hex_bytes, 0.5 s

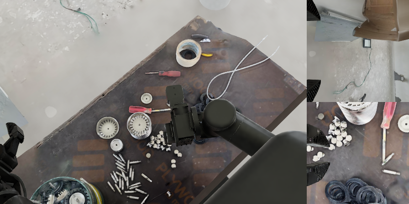R 76 922 168, 0 100 0, 99 0 15, 29. L -450 746 145, -51 57 64, 78 0 62, 105. Camera 995, 0 95 31, 100 0 0

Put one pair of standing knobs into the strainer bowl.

64E77888381B803938BAA800800800800800800000
